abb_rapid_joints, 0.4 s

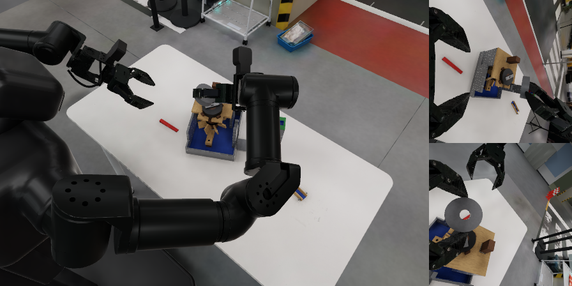R joints -68 -35 53 -85 -70 66 32, 515 -11 245, 5 79 -61, 78 -41 -47, 74. L joints -43 78 -52 -134 79 36 9, 432 138 202, 53 -55 -64, -72 -70 1, 87. Camera 17 -490 976, 42 37 -83, 65 -76 -1
T_ROB_R: MoveAbsJ [-68.4,-35.5,53.1,-84.8,-69.5,65.9,32.3], vmax, fine, tool0;
T_ROB_R: g_MoveTo 74.3;
T_ROB_L: MoveAbsJ [-42.9,77.7,-51.6,-133.6,78.8,36.4,8.6], vmax, fine, tool0;
T_ROB_L: g_MoveTo 86.8;

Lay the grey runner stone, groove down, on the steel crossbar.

T_ROB_R: MoveAbsJ [-76.8,-32.2,63.6,-85.7,-56.1,64.6,37.6], vmax, fine, tool0;
T_ROB_R: g_MoveTo 32.9;
T_ROB_L: MoveAbsJ [-42.9,77.7,-51.7,-133.6,78.7,36.4,8.7], vmax, fine, tool0;
T_ROB_L: g_MoveTo 86.6;
